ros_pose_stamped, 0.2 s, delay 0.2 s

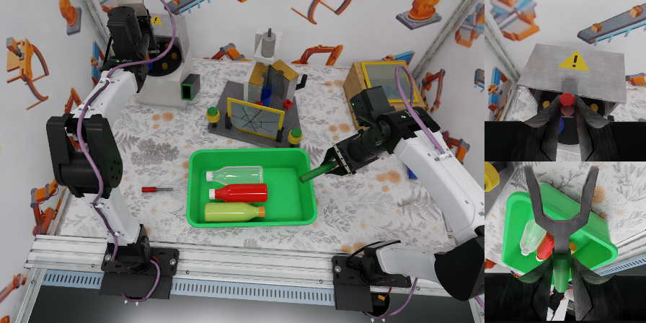R 226 -175 181, 21 16 -96, -84 -48 -26, 20. L 576 338 288, 98 14 -15, 14 -99 0, 17. Camera -131 35 850, 47 1 -88, 5 -100 1
right_pose: {position: {x: 0.2260, y: -0.1755, z: 0.1811}, orientation: {x: -0.859, y: 0.494, z: -0.050, w: 0.124}}
right_gripper: {position: 0.0199}
left_pose: {position: {x: 0.5764, y: 0.3381, z: 0.2883}, orientation: {x: -0.755, y: -0.051, z: -0.652, w: 0.047}}
left_gripper: {position: 0.0166}

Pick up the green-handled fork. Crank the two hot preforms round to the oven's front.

right_pose: {position: {x: 0.2597, y: -0.1255, z: 0.2108}, orientation: {x: -0.854, y: 0.473, z: -0.086, w: 0.198}}
right_gripper: {position: 0.0048}
left_pose: {position: {x: 0.5851, y: 0.3078, z: 0.2810}, orientation: {x: -0.770, y: -0.027, z: -0.637, w: 0.025}}
left_gripper: {position: 0.0024}
